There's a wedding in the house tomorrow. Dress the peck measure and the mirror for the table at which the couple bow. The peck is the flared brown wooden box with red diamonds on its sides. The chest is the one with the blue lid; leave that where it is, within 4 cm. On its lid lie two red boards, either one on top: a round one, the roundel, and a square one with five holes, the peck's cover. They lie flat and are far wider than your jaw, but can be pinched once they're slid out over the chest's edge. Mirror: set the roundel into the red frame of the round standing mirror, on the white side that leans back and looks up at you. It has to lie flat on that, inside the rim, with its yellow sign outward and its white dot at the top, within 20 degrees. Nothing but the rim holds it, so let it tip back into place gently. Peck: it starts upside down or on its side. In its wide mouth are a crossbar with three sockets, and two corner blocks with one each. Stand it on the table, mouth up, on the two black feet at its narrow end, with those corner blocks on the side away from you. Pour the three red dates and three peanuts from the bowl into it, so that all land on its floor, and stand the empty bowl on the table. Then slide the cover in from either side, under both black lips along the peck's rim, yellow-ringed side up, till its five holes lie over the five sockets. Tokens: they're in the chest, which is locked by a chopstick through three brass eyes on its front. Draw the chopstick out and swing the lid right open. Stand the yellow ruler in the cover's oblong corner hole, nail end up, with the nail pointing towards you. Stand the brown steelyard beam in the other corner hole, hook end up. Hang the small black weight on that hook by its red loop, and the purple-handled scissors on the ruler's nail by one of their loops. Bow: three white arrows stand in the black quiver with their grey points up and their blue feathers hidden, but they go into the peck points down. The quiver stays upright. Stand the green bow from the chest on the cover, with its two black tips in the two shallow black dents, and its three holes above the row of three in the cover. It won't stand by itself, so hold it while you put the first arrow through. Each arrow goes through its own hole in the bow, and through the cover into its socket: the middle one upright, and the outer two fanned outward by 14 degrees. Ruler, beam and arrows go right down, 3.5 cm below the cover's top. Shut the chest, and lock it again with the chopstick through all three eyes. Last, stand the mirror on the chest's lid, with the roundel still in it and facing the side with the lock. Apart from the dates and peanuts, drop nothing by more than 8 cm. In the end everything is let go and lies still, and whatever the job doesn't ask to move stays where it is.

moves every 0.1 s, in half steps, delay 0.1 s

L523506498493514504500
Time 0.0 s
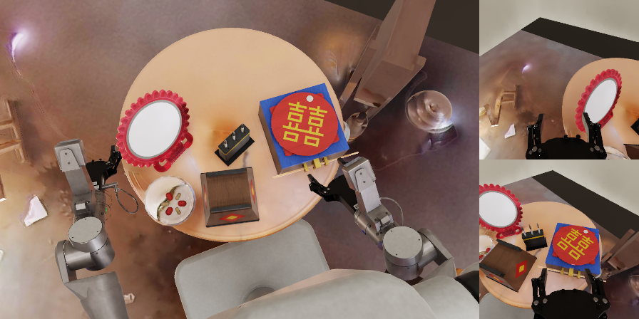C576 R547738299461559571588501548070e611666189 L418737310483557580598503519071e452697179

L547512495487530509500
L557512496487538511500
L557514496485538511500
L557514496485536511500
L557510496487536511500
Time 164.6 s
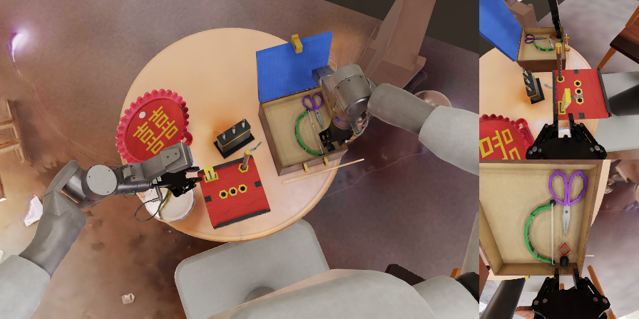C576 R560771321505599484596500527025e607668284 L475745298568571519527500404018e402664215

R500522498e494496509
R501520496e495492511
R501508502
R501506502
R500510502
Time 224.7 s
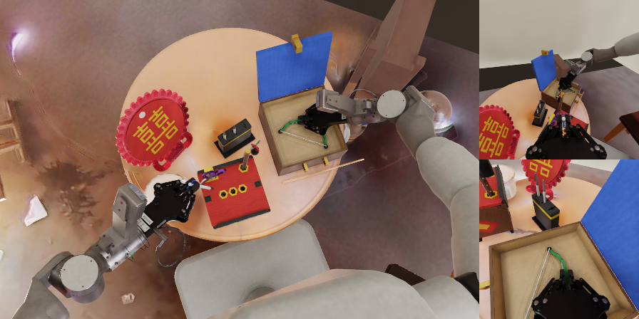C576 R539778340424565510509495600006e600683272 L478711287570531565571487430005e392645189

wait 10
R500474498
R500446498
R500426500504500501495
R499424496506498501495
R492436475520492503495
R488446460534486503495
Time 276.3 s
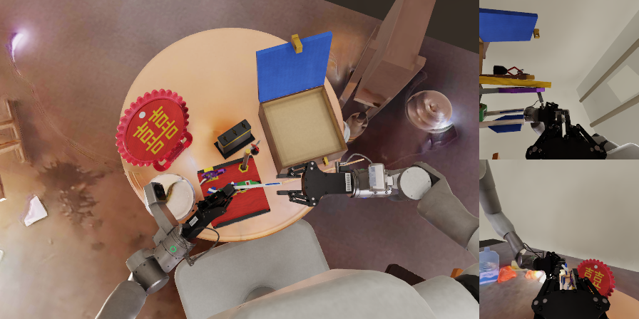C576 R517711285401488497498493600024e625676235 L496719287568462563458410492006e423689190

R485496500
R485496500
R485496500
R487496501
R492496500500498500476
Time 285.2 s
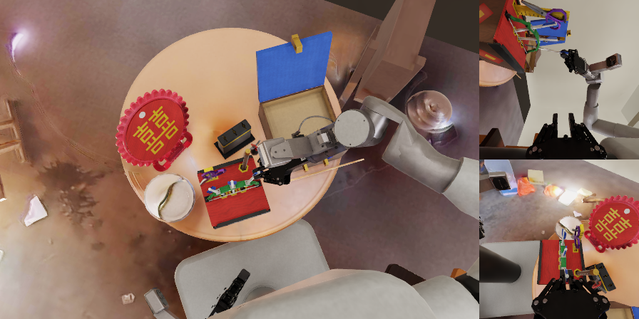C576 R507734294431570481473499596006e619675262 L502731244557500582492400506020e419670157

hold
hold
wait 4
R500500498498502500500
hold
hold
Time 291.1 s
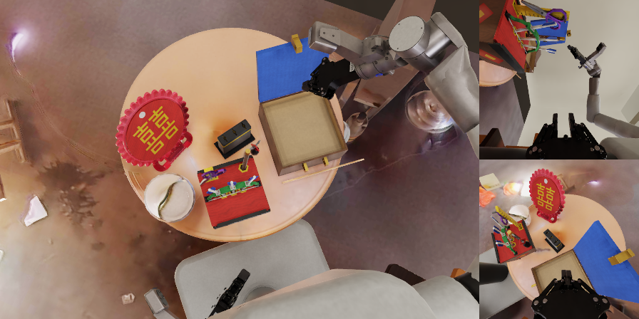C576 R535724342436577502516511598000e619667273 L502731244557500582492400506020e419670157

R520482559494514499500
R524476574495516497500
R514482551497512497500e490480531
R511484552496512499500e488478530
R524488562492516498500
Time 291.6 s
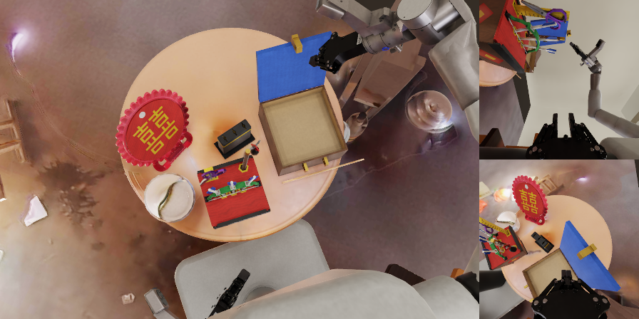C576 R539720355438578505527515595000e615665279 L502731244557500582492400506020e419670157

R526482575492520498500
R514484551496512499500
R514494549494512499500
R522504559490516498500
R527504571490520498500e457470547
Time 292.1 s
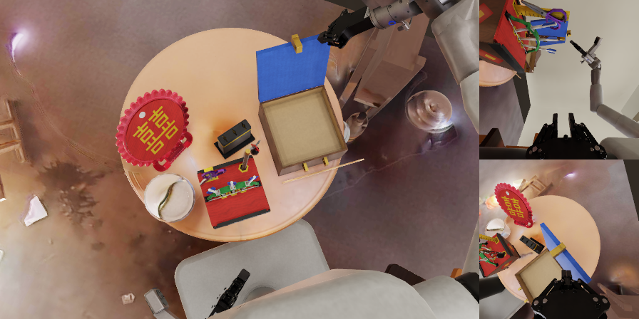C576 R544719369441580508539520590000e609662287 L502731244557500582492400506020e419670157

R516498550494514500500e473472534
R520514544492512498500
R523534549490516499500
R526542554488518499500
R514522533492510500500
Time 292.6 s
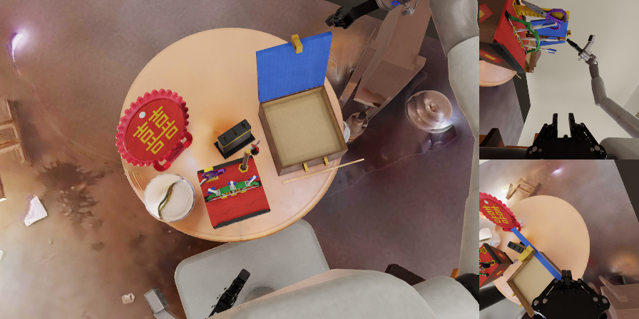C576 R552726383443582509552527581000e595657297 L502731244557500582492400506020e419670157

R486524515496506501500
R466544510
R461558500
R460548496
R485518471
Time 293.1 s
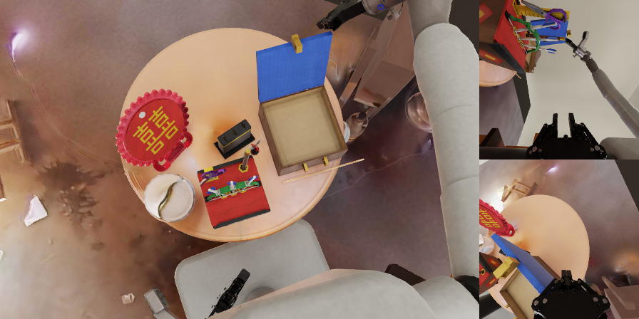C576 R546736385444582510555528579000e584655301 L502731244557500582492400506020e419670157

R505492450
R525482426e662556421
R531484409e642534420
R527492416499496496500
R525500426
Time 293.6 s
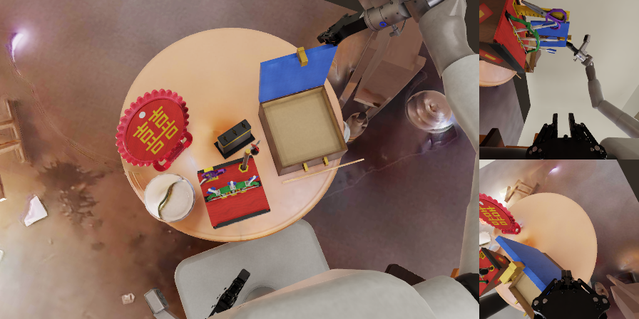C576 R548732372443582510555529579000e605663289 L502731244557500582492400506020e419670157

R523502427
R522504431
R520512431
R520516429
R519518433
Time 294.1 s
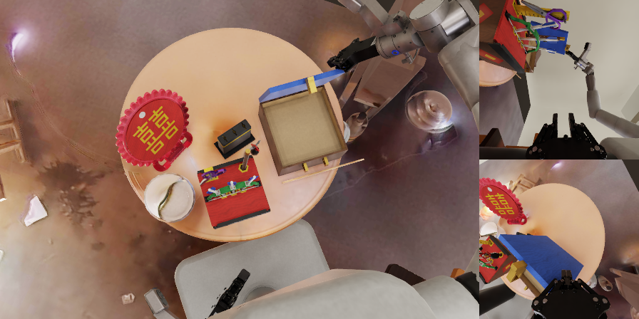C576 R552732358443582511555528579000e618663277 L502731244557500582492400506020e419670157

R519524435
R519530433
R518532437
R518538438
R518544438
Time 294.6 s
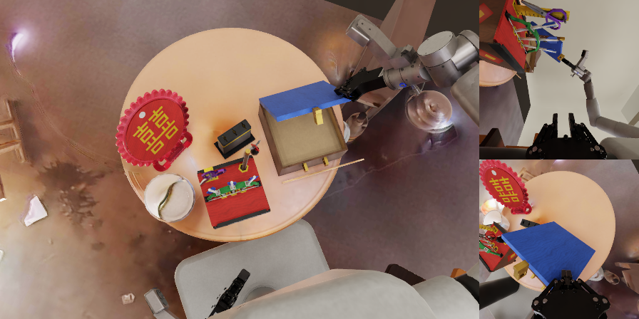C576 R556739343443582511555528579000e627661266 L502731244557500582492400506020e419670157

R517544442
R516550446
R514554452
R514552454
R510556461
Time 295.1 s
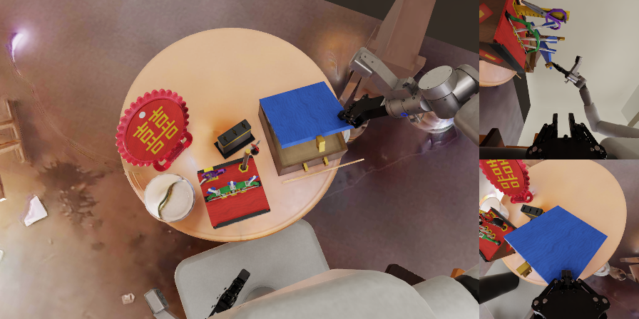C576 R560751331443582510554528579000e630661260 L502731244557500582492400506020e419670157

R508560467e490528481
R509558471e490528483
R505536481
R503528486
R504528491
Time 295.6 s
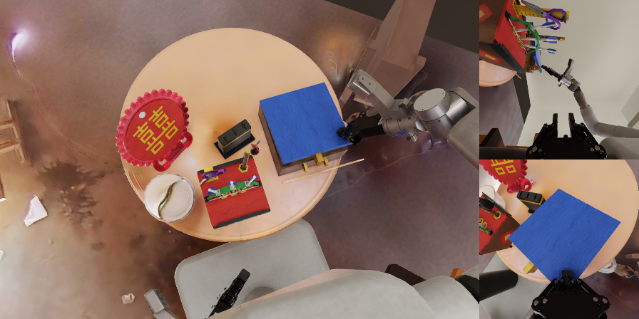C576 R561761326443582510554528579000e629665257 L502731244557500582492400506020e419670157

R504530491
R504524493
R501518494
R501512496
R500512498
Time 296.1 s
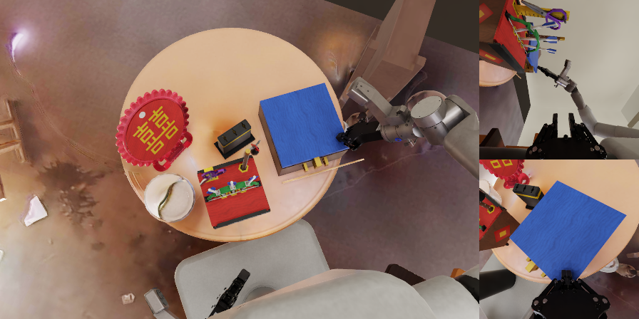C576 R562767324444582510555528579000e628668257 L502731244557500582492400506020e419670157

R500512498
R500512498
R500512498
R500508498
R501506496
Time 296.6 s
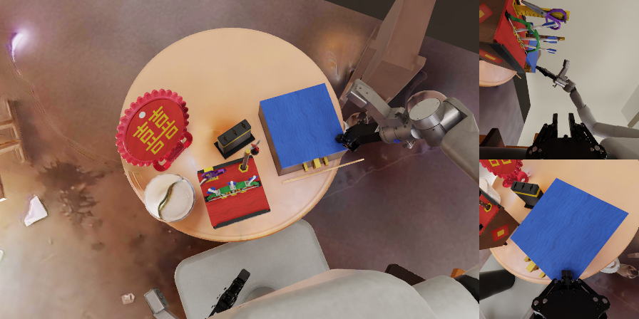C576 R561768325443582510554528579000e628668256 L502731244557500582492400506020e419670157

R501506494
R501506494
R501506494
R501506494
R501506494
R501506494
R501506494
R501506494
R501506494
R501506494
R501506494
R508482494497508503500
R516458494496518509500
R522460495495526513500
R525480492494530515500
R522490485491532518500
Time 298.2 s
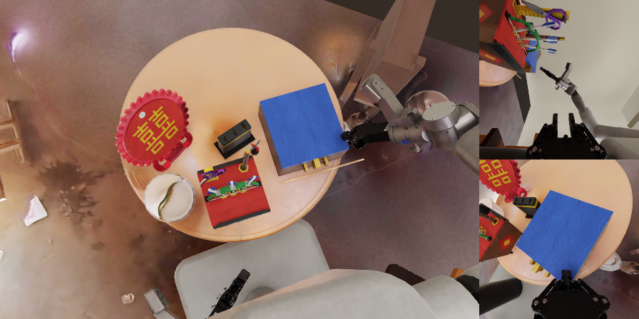C576 R564762324439577516563535569000e631665252 L502731244557500582492400506020e419670157

R522490487491532518500
R518490488492532516515
R514492487492532516515
R512492486493532519517
R512494486493532519508
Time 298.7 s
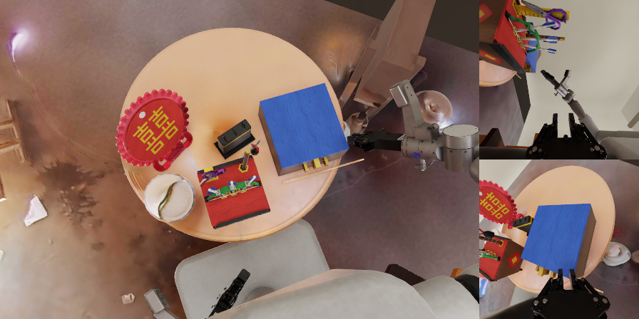C576 R569759322433567532573552544016e634663242 L502731244557500582492400506020e419670157

R510496486492532516500
R507496487492534516500
R505498489493534519500e486520443
R505502487493532519500e482522442
R507506487491534518500
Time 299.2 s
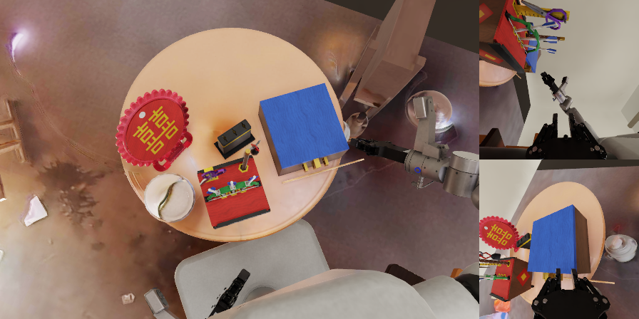C576 R571758320435560547574565518020e632666230 L502731244557500582492400506020e419670157

R507506489493534519500
R507510489493534519500
R507514489491534518500
R509518490491534518500
R509522490494534517500
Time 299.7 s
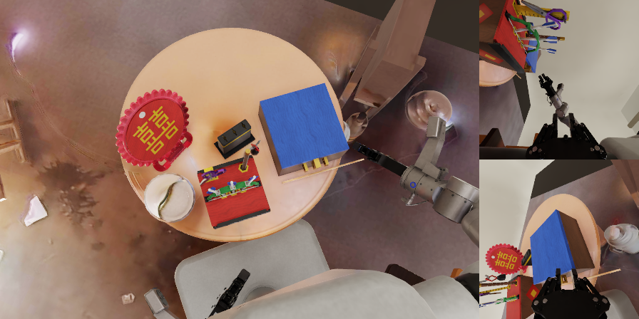C576 R573761317442554562564577493020e625672218 L502731244557500582492400506020e419670157

R513530489494534517500
R513534489491534518500
R515538491491534518500
R517542492494534517500
R519550490494534517500
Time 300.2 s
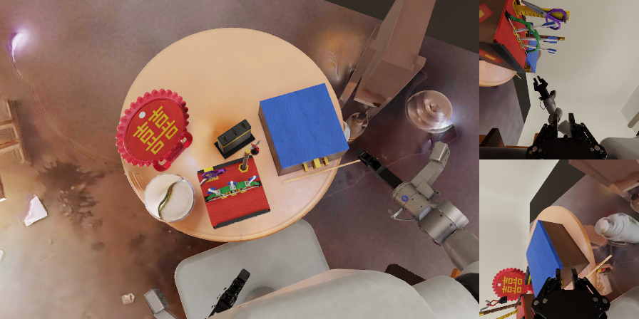C576 R576769315454551573548583473020e617678211 L502731244557500582492400506020e419670157

R519554490494534517500
R520558493494534517500
R520554495494528515500
R517544498495522511500
R515534500496516507500
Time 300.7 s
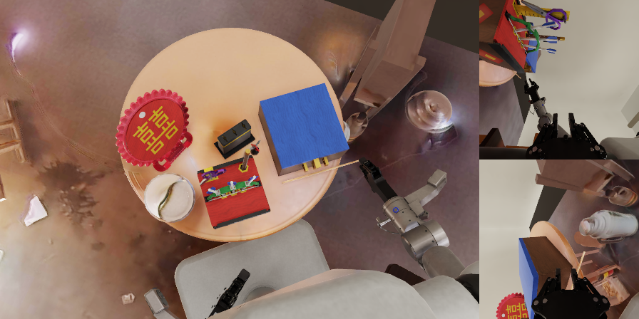C576 R581782312468550580527586457020e606685209 L502731244557500582492400506020e419670157

R510528501498514508500
R510522501499512506500
R508518502499510506500
R508514502499508504500
R506512501499506504500
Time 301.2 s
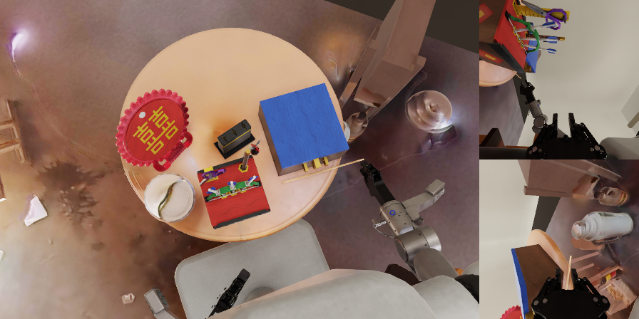C576 R584789312474550582518586453020e601689211 L502731244557500582492400506020e419670157

R506510501
R506510501500506502500
R506510501500506502500e483510504
R504510501499504504500
R503504503
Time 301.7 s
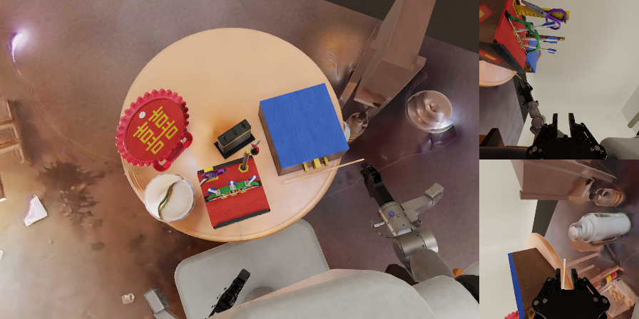C576 R585792311476551583514586451020e599690212 L502731244557500582492400506020e419670157

R501500504
hold
hold
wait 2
R497504514
R494510523502502499500
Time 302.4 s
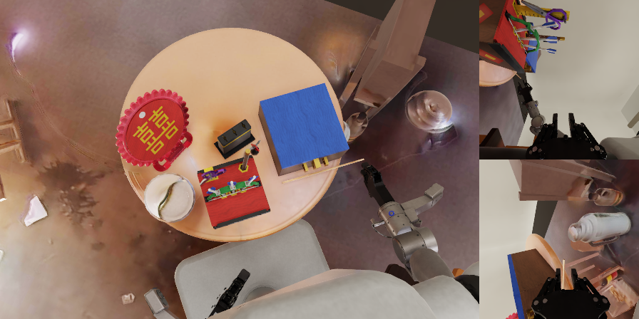C576 R585792312476551583513586451020e598691213 L502731244557500582492400506020e419670157

R491510527
R491508520
R494506517
R495506513
R495506511
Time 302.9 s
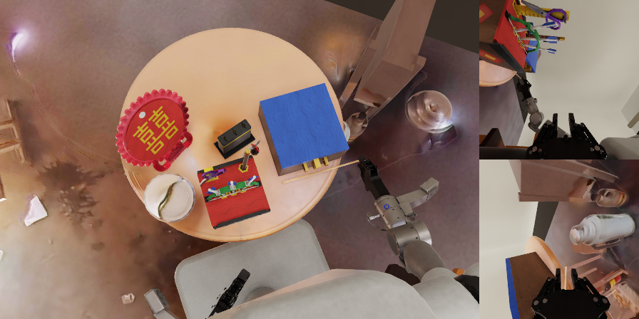C576 R584794317477550584513587452020e596693218 L502731244557500582492400506020e419670157

R495506511
R495506511
R495506511
R498504508500498500480
R499500504500498500480
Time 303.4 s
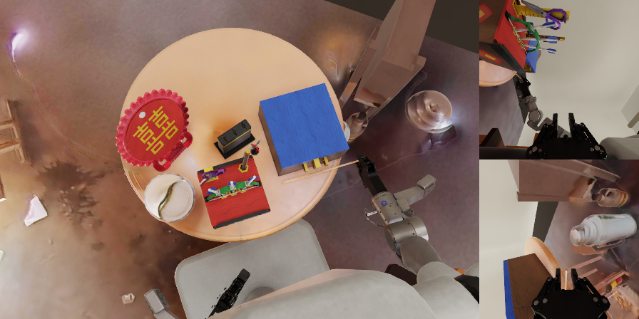C576 R583796319477550583513587452011e595694221 L502731244557500582492400506020e419670157

R500500500500500500490
R498500500500500500494
R498500500500500500494
R500498500500500500494
hold
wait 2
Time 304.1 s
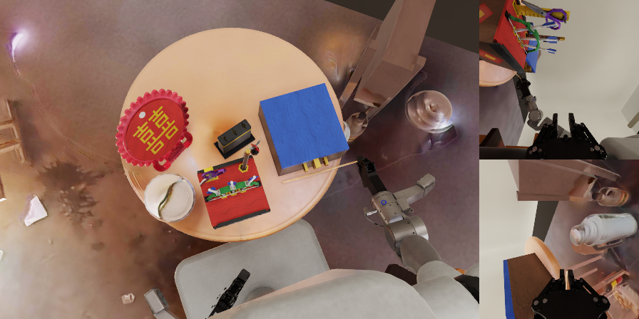C576 R583796319477550583513587452007e596694220 L502731244557500582492400506020e419670157

hold
R512484503
R521468507
R546466514
R563474518
R570482518
R570486518
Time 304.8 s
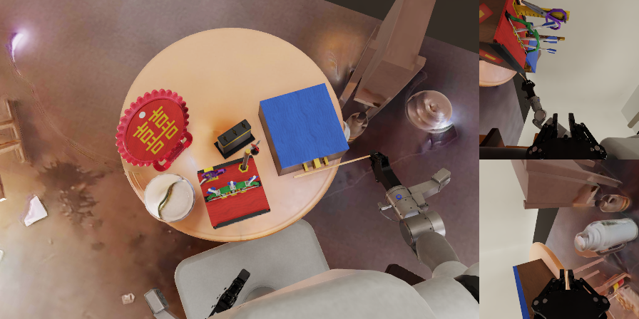C576 R592790322477550584513587452007e600692219 L502731244557500582492400506020e419670157

R570486518
R569484520
R569482522
R571482520
R569482522
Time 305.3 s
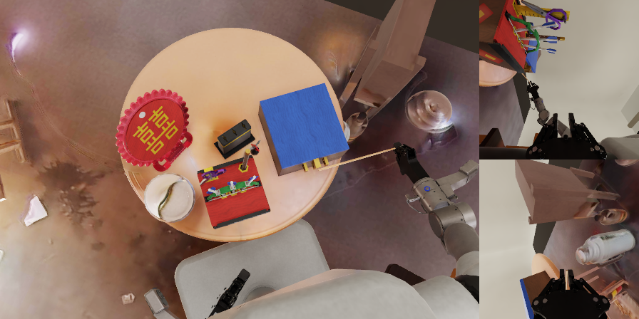C576 R610786327477550583513586451007e608689224 L502731244557500582492400506020e419670157

R564474524
R561464530
R527462523
R493466511
R475480500
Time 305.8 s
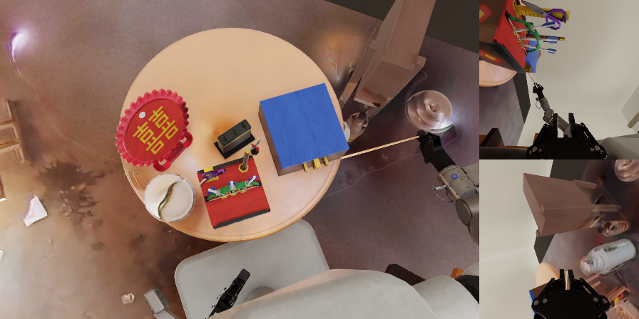C576 R619778332477550583513586451007e613686226 L502731244557500582492400506020e419670157

R483492496
R487500495
R488500497
R488500497
R490500498
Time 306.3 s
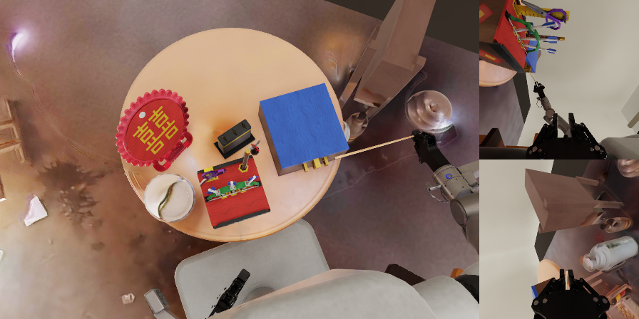C576 R615777332477550584513587452007e612686223 L502731244557500582492400506020e419670157

R495502497e491506496
Re492506498
hold
hold
hold
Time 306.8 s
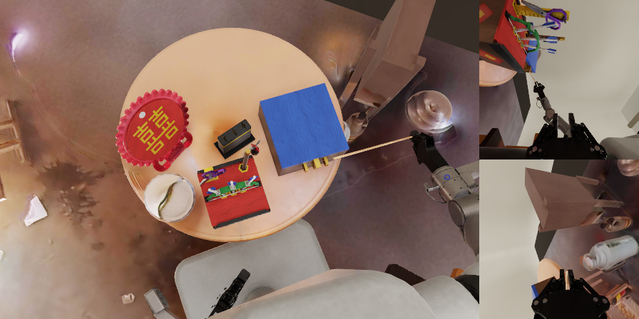C576 R615777331477550583513587452007e611686222 L502731244557500582492400506020e419670157

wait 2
R494502499500498500507
R491502496
R491502496
R489500495
R486500497
R488502497
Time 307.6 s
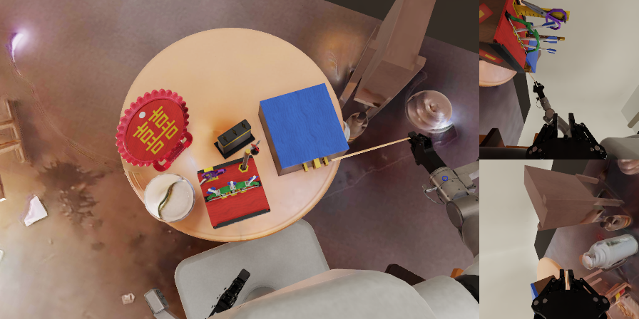C576 R613778330476550583513587452007e611687222 L502731244557500582492400506020e419670157

R494502499
hold
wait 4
R496498501
R492496500
R486498497
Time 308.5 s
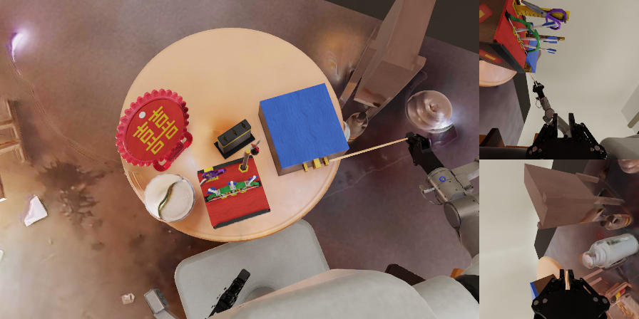C576 R612778330476550583513587452007e610687221 L502731244557500582492400506020e419670157

R485500494
R483502494
R485502494
R489502495
R489500495
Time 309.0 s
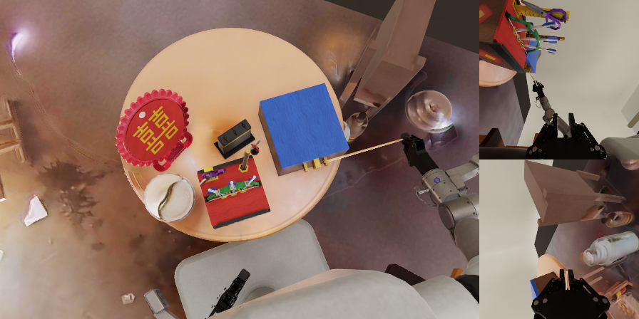C576 R608777329476550583513587452007e609687219 L502731244557500582492400506020e419670157

R487500495
R487502495
R493502496
hold
hold
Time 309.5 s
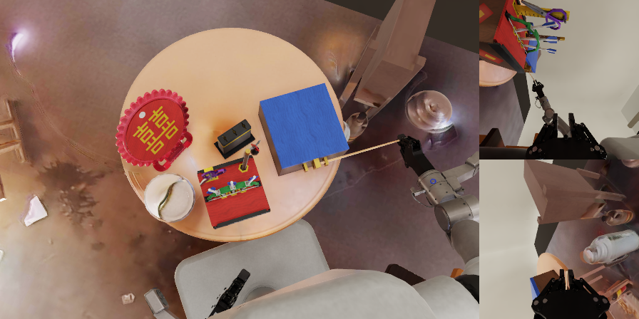C576 R606777329476550583513587452007e608687218 L502731244557500582492400506020e419670157

hold
R491500496
R481500493
R475502492
R475502492
R471500491
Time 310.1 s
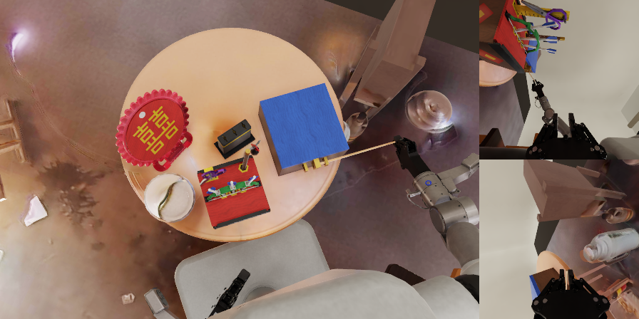C576 R602778328476550583513587452007e607687216 L502731244557500582492400506020e419670157

R468500490
R468500490
R473500491
R479500495
R488502497
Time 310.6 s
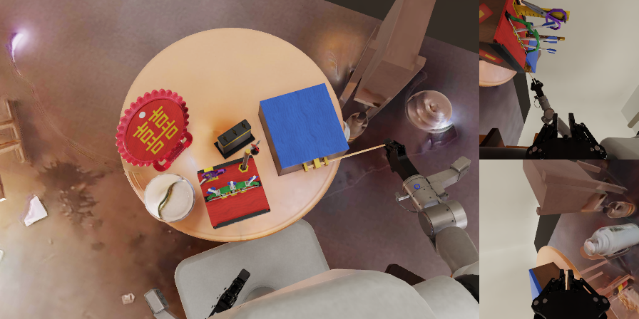C576 R596778326476550583513587452007e605688213 L502731244557500582492400506020e419670157

R490500498
R488500497
R484500496
R487500495
R489500495
